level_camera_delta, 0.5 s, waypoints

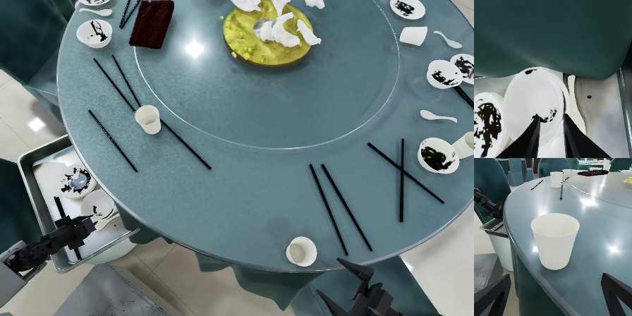R 259 681 -3, -75 20 63, 65 0 76, 87. L -442 938 173, 34 73 60, 44 44 -78, 23. Camera 737, 5 91 40, 100 -5 0

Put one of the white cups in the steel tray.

R500500500500500500502 L518332524534515525521
